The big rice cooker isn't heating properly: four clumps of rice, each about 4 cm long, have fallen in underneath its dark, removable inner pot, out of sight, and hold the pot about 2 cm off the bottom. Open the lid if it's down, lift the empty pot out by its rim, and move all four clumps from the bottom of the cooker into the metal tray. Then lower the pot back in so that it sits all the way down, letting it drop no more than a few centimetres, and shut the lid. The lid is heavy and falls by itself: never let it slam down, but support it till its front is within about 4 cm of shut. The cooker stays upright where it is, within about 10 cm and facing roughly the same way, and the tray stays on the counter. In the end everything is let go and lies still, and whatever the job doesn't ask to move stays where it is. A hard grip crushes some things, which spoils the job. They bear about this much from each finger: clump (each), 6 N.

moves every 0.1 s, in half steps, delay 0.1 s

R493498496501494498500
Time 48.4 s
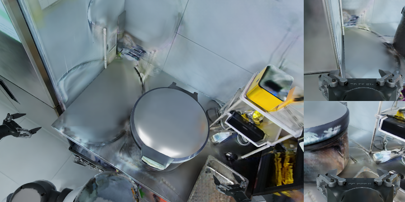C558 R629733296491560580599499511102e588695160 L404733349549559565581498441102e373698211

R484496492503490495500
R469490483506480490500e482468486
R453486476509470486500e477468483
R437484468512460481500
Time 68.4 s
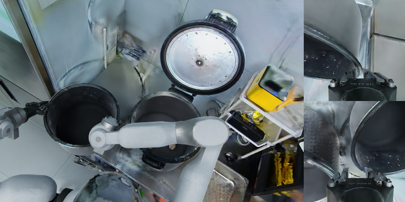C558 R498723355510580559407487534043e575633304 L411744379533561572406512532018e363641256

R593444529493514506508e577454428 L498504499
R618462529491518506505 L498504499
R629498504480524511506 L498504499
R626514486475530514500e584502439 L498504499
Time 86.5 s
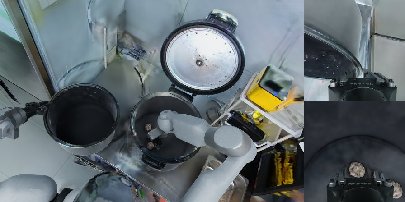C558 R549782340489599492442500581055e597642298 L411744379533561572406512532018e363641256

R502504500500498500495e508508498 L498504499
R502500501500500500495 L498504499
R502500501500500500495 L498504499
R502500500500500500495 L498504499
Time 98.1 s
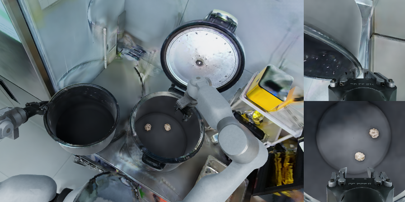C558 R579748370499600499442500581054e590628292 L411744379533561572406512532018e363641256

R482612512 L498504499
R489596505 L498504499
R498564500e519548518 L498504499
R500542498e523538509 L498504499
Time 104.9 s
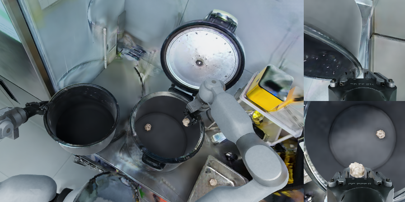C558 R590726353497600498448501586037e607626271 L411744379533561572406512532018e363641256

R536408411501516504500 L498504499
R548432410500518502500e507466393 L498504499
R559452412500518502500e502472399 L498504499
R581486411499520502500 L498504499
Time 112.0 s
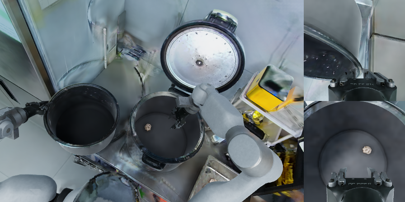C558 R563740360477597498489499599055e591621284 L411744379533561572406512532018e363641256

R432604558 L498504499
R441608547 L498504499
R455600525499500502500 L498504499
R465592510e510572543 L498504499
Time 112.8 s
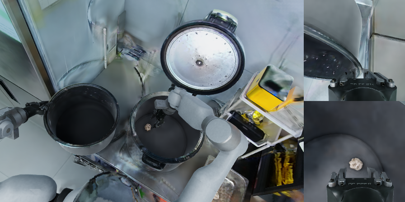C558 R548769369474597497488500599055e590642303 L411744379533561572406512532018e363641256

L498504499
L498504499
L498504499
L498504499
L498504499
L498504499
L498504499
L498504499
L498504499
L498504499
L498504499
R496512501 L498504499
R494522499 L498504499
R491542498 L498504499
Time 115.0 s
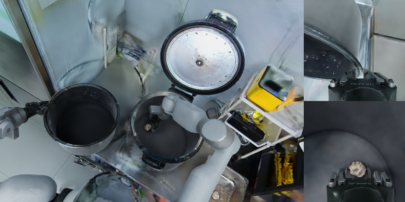C558 R545783369475597497488500599052e592653307 L411744379533561572406512532018e363641256

R500498502500500502495 L498504499
R500500500500500500495 L498504499
R500500500500500500495 L498504499
R500500500500500500495 L498504499
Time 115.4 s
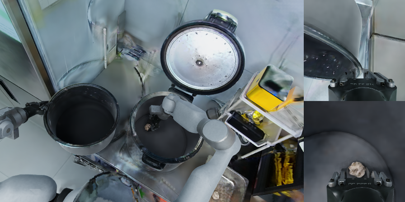C558 R545783369475597497489500599046e592654307 L411744379533561572406512532018e363641256

R500500500500500500495 L498504499
R500500500500500500495 L498504499
R500500500500500500495 L498504499
R500500500500500500495 L498504499
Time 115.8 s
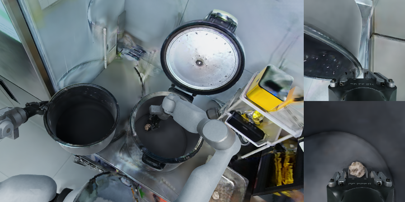C558 R545783369475597497489500599040e592654307 L411744379533561572406512532018e363641256

R500500500500500500495 L498504499
R500500500500500500495 L498504499
R500500500500500500495 L498504499
R506472501500500500509 L498504499
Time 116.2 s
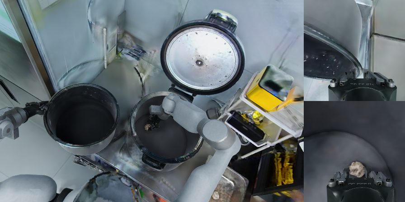C558 R545783369475597497489500599039e593653306 L411744379533561572406512532018e363641256

R515444501 L498504499
R527402508 L498504499
R530378507 L498504499
R527390510e527458459 L500504498
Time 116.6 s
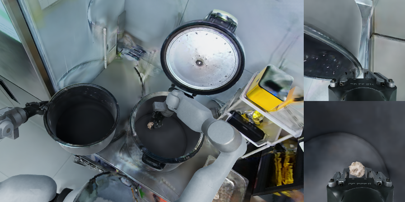C558 R550764369475597497489501599039e595646301 L411744379533561572406512532018e363641256

R520416507e525474467 L498504499
R509458502 L498504499
R503484505 L498504499
L498504499
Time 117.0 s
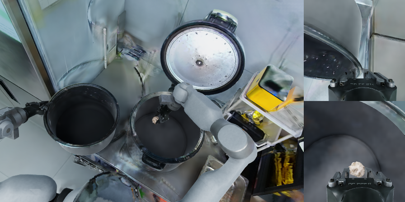C558 R552756370475597497489500599039e598641297 L411744379533561572406512532018e363641256

L498504499
L498504499
L498504499
L498504499
L498504499
L500504498
L498504499
L498504499
L500504498
L498504499
R503488495 L498504499
R506474490 L498504499
R518446473 L498504499
R527426457502502500500 L500504498
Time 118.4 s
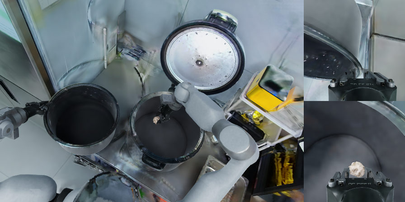C558 R554751367475597497489500599039e600638292 L411744379533561572406512532018e363641256

R547412437 L500504498
R559410420502504500500 L498504499
R571416411 L498504499
R577424408502504500500 L498504499
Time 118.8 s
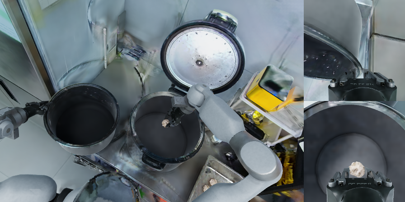C558 R567732351476597499492499600039e610630271 L411744379533561572406512532018e363641256

R580428405e555492368 L498504499
R580428405504504499500e548500365 L498504499
R578430407 L500504498
R578430407504502501500 L500504498
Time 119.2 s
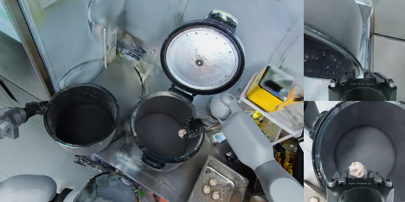C558 R582720334477597500494498600039e618630249 L411744379533561572406512532018e363641256

R583440408 L498504499
R587450407e512522386 L498504499
R591470408e487496396 L500504498
R597484407500500500500 L500504498
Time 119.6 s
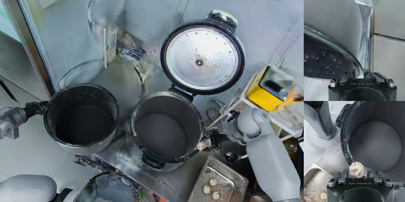C558 R600710315476597502494497600039e621633226 L411744379533561572406512532018e363641256

R588516411 L498504499
R577538420e487510427 L498504499
R551578430502504500500e491520438 L500504498
R535604440502508500500 L500504498
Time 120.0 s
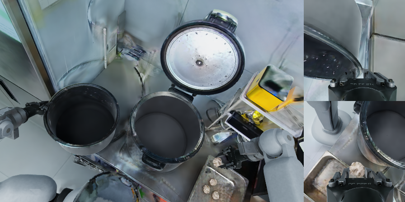C558 R617721298478597503496496600039e618635210 L411744379533561572406512532018e363641256

R517624442502508501500 L498504499
R514630447504508501500e489502472 L498504499
R510632446502508501500e488492484 L500504498
R514634439500508500500 L500504498
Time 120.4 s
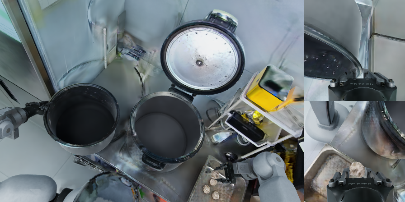C558 R621743290479597507502493600039e618638204 L411744379533561572406512532018e363641256

R511634444502508500500 L498504499
R510634446502508501500 L498504499
R515628443502508501500 L500504498
R520626438500508502500 L500504498
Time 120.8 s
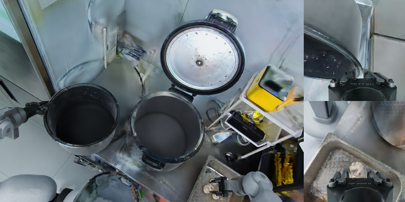C558 R625770280481597511506490599039e620641204 L411744379533561572406512532018e363641256

R524612439 L498504499
R523600443e523526525 L498504499
R517576461e518520524 L500504498
R509560469 L500504498
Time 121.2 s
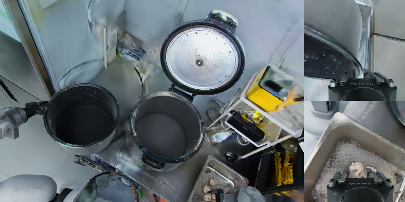C558 R630790270481597511509490599039e624647207 L411744379533561572406512532018e363641256

R501536487 L498504499
R497520495 L498504499
R498506500 L500504498
L500504498
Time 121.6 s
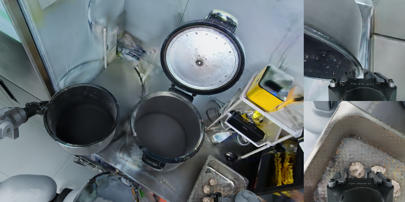C558 R630794269480597511509491599039e626650209 L411744379533561572406512532018e363641256

L498504499
L498504499
L500504498
L500504498
L498504499
L498504499
L500504498
L500504498
L498504499
L498504499
L500504498
R500500500502500500514 L500504498
R500500500502500500511 L498504499
R500500498500500500508 L498504499
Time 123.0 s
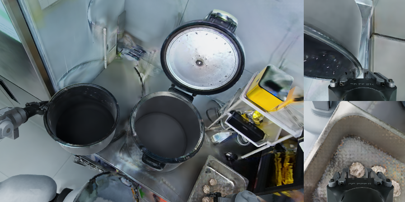C558 R630795269480597512509490599049e626650209 L411744379533561572406512532018e363641256

L500504498
L500504498
L498504499
L498504499
R502490500 L500504498
R504480499 L500504498
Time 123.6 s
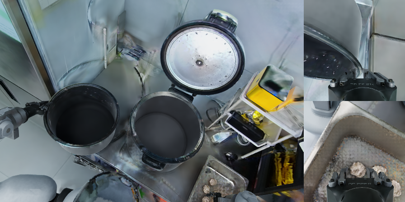C558 R630794268480597511509490599050e625648209 L411744379533561572406512532018e363641256

R502448500 L498504499
R499424502 L498504499
R487396513500498500500 L500504498
R470382522499494502500 L500504498
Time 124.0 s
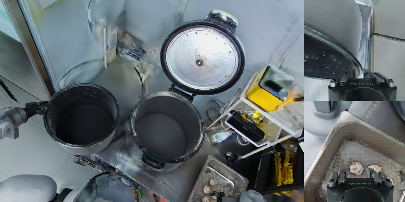C558 R629780269479597511510491599050e620639207 L411744379533561572406512532018e363641256

R449378535499490502500e447420500 L498504499
R438382544501486504500e450428506 L498504499
R426386544497482505500 L500504498
R425390547497482505500 L500504498
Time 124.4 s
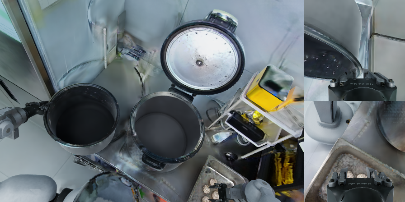C558 R617756276475596508502492600050e611626207 L411744379533561572406512532018e363641256

R423390549499482506500 L498504499
R425390547498482507500 L498504499
R425390549497482505500 L500504498
R426392551497482505500e483480514 L500504498
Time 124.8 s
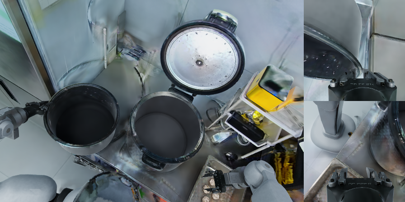C558 R601734286468595503491494599050e604619209 L411744379533561572406512532018e363641256

R426396553499480502500e486480520 L498504499
R425400557502482501500 L498504499
R421420564504480493500 L500504498
R417440573507480486500 L500504498
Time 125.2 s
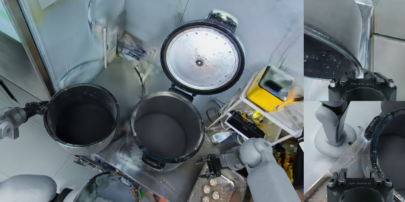C558 R585714297468595499478493597050e599612215 L411744379533561572406512532018e363641256

R405462585509476479500 L498504499
R398478590512474474500e434444584 L498504499
R394488591512474472496 L500504498
R394490589512474472500 L500504498
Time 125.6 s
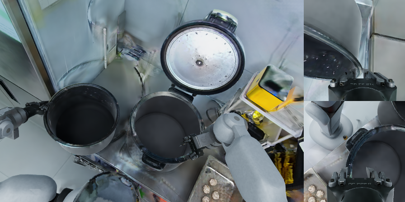C558 R565708315483598504462490592049e588603229 L411744379533561572406512532018e363641256

R392492590516474472500 L498504499
R390494588520474473500e434478578 L498504499
R382504576523470474500e453490569 L500504498
R373510570525468477500 L500504498
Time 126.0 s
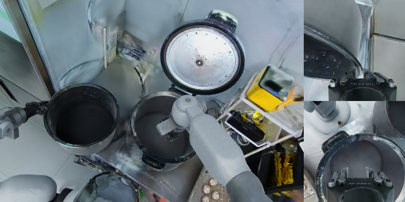C558 R544707333501599516444487582046e572596244 L411744379533561572406512532018e363641256

R366518559529466476500 L498504499
R369522552531464476500e446500565 L498504499
R369526546531464476500e459510576 L500504498
R358530544531464482500 L500504498
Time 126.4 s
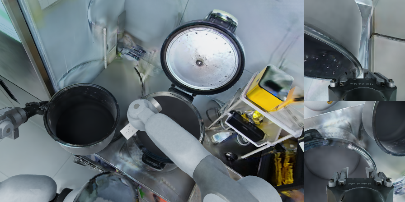C558 R518710346510591540424481562046e561597258 L411744379533561572406512532018e363641256

R379540537526466481500 L500504498
R401548532522470482500e526576669 L500504498
R430572515512478491500e549604679 L498504499
R449592500505482497500 L498504499
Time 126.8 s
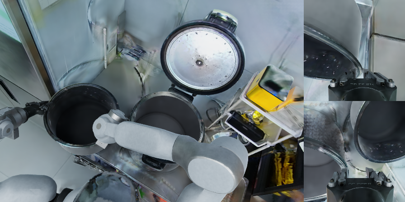C558 R498720355511579560410482540046e560610285 L411744379533561572406512532018e363641256

R480592493501488496500 L500504498
R490590486499492496500e527610603 L500504498
R496564491499494496500e518584568 L498504499
R495548489 L498504499
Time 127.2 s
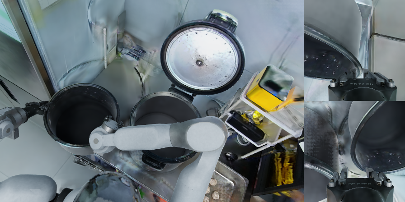C558 R497733354511578562407485535046e564625302 L411744379533561572406512532018e363641256

R497518497 L500504498
R499508496 L500504498
L500504498
L498504499
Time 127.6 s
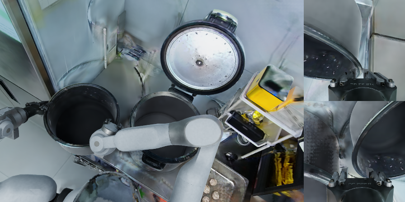C558 R496735354510578561407485534046e565631306 L411744379533561572406512532018e363641256

L500504498
L500504498
L498504499
L500504498
L500504498
L500504498
L500504498
L498504499
L500504498
R500510500 L500504498
R500518502 L500504498
R502534501498498500495 L500504498
R502544501498498500495 L500504498
R505542503500500500495 L498504499
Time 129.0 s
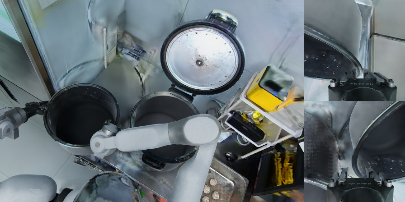C558 R496740355509578562407485533043e566636309 L411744379533561572406512532018e363641256

R504536501 L500504498
R502522500498500500495 L500504498
R502512501 L500504498
R501506504500500500460 L500504498
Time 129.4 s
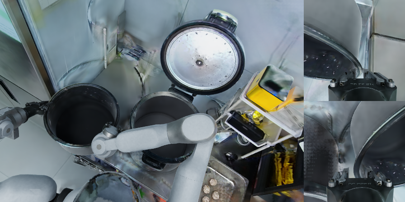C558 R497745355509578562407484533032e567642312 L411744379533561572406512532018e363642256

R501504504500500498462e508522508 L500504498
R500502502500500498474e511524510 L500504498
R502504500498502500483 L500504498
R502504500498500500483 L498504499
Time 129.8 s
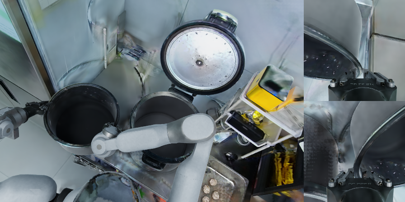C558 R497745355509578562407485534018e568644313 L411744379533561572406512532018e363642256

R502502500500500500483 L497504497
L499504496
L500504498
L498504499
L497504497
L499504496
L500504498
L498504499
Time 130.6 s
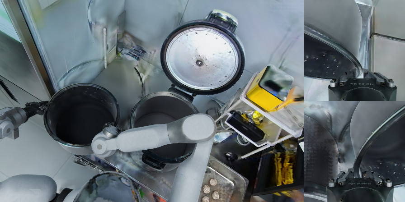C558 R497745355509578562407484533018e568644313 L411744379533561572406512532018e363641255

L497504497
L499504496
L500504498
L498504499
R501492498 L497494497
R501482498 L499484496
R502446500 L500448498
R501410504 L499410504
R497372511 L495364515507500502490
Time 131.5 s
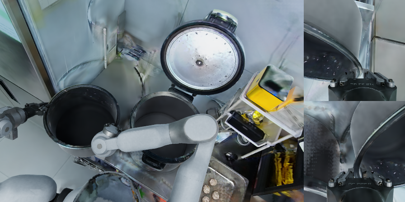C558 R497739353510579560407487533018e570640310 L412738376533564569406514531018e366637251

R497356513503502503490 L496348517507500502490e549438445
R502348510e522410429 L502344516507502502490e554436450
R506348507e517402416 L508346515507502502490
R515342505506504499490 L515350513506502501490
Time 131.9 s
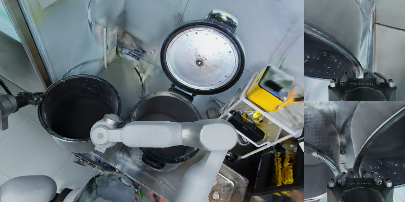C558 R498714353510581558407487534018e575627299 L413713377534565568406515532018e374628242

R521340501504504499490 L521350511506502499490
R524340496504504499490e517428409 L527354510506504499490
R526340496504504501490e509426399 L527352510508504498490e556450478
R534350498506506501490 L536362512508504498490e565440488
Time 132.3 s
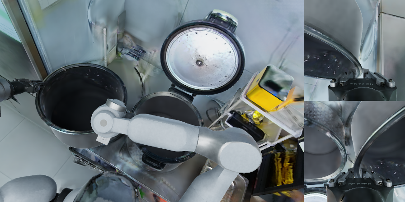C558 R504686350514581557407491536018e579614285 L419688376537564567408518534018e382621236

R541364498506506501490 L543374514506504501490
R565404499506508501490e532470418 L572410524506506501490
R587434502509510502490e546476409 L596436532509508502490e551450531
R608460503509512502490 L618460536509512504490e554446545
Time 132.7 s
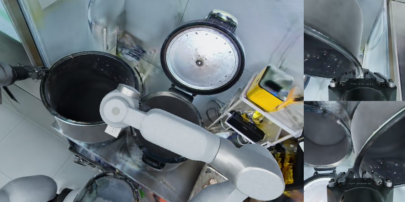C558 R516669350518580557409491541018e585609270 L433671380541563567409519538018e392612239

R614476503509512504490 L624472538507512504490
R616482505507512504490e563510421 L628478537507512504490
R616482503509512502490e553508411 L628476537509512504490
R617480499509512502490 L629472531509512504490
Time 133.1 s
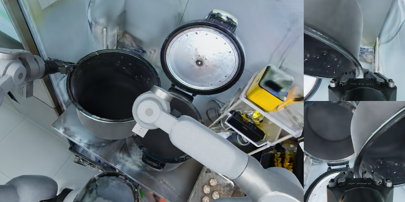C558 R539668350521579558413488548018e598611256 L458668386545561565412516545018e402603249

R618484494509510504490 L629474524507512504490
R618494478508508506490e568542407 L630480502508508506490
R621500465508506506490e567550393 L628482484508506506490e538484520
R622506452506506507490 L628488467506506509490e527490516
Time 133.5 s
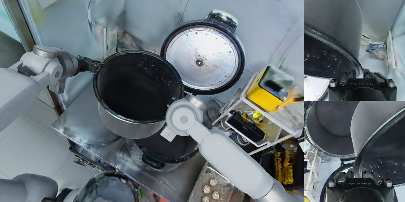C558 R563669346522578559416484552018e611620241 L484666387546561564414512550018e413597256

R622510450506504509490 L629490463504506509490
R621512448504504509490 L628490461506506509490
R620510451506506509490e552606409 L629488463506506509490e538490528
R613510456506506509490e538604417 L620488467508504508490e519496547
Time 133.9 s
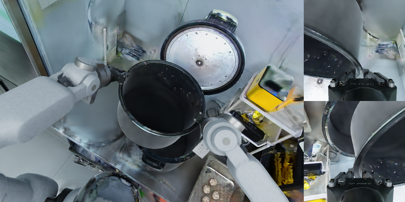C558 R587675335518579558418479554018e624640224 L509667378544564563415506553018e423594259

R608510460508504508490 L616488470506504507490
R584514474508504508490 L590490480508504506490
R563518487508504508490 L566492490508502506490e517500543
R536510495507502504490e507550480 L539494499507500502490e484506555
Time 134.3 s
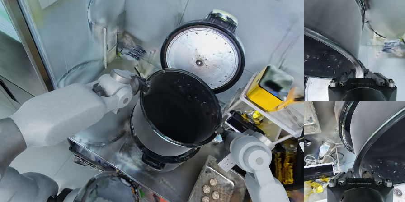C558 R603680329515579560421474555018e630658215 L527668373541565564416500554018e429593266

R524502498505502503490e502528483 L527492500504502501490
R515490503 L513486503
R509486504 L509482504e490502511
R507484504 L507482504e488504511
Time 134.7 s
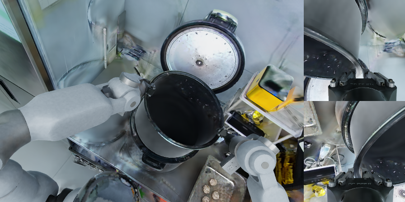C558 R605683328514579560421472555018e631664213 L530669373541566563416499555018e428594272

R507484504 L505482503
R507484504 L505482503
R507484504 L505484503
R507486502 L505486503
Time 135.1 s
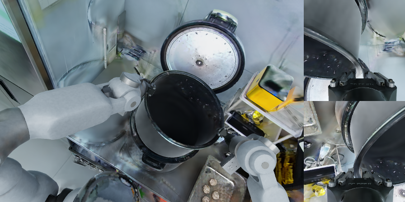C558 R606682329514578560421472555018e631664213 L530668373541565564416499555018e427594273

R504490501 L502492501
R502494501 L500496500
hold
hold
